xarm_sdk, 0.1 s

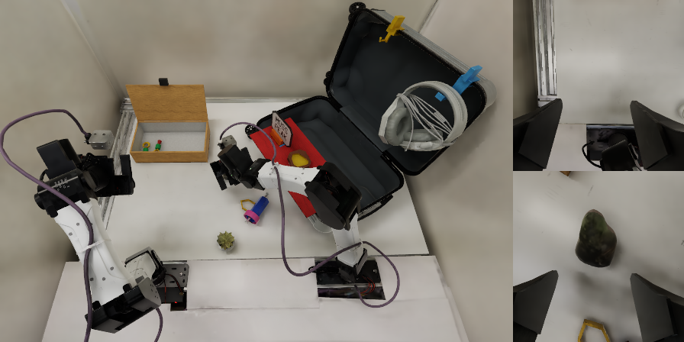R 338 68 67, 61 34 -71, 49 -87 0, 86. L 192 368 277, 67 2 -74, 3 -100 0, 80. Camera -180 5 950, 52 -2 -86, -2 -100 2
right.set_servo_cartesian([337.7, 68.1, 66.8, 179.7, -44.6, 29.7])
right.set_gripper_position(840)
left.set_servo_cartesian([191.8, 367.7, 277.5, -179.9, -42.3, 1.4])
left.set_gripper_position(781)

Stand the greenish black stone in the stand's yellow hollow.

right.set_servo_cartesian([347.3, 74.7, 55.1, 179.7, -44.4, 29.8])
right.set_gripper_position(849)
left.set_servo_cartesian([191.7, 367.6, 277.7, -179.8, -42.4, 1.3])
left.set_gripper_position(789)
